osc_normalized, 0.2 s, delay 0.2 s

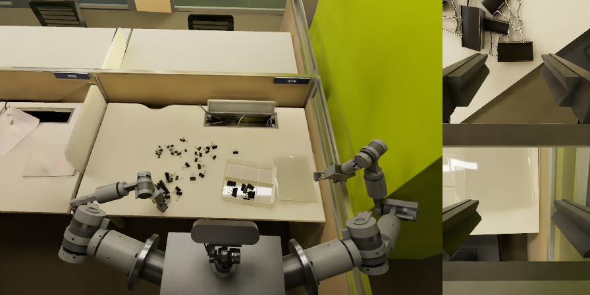R 402 -478 272, 24 3 -97, -4 -100 -4, 74. L 323 347 58, 0 0 -100, -63 -77 0, 57. Camera -178 8 1437, 54 1 -84, 4 -100 1

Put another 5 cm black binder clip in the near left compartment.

[0.000, 0.000, 0.000, 0.000, 0.000, 0.000, -1.00, 0.020, 0.004, -0.086, 0.000, 0.000, 0.000, -0.67]
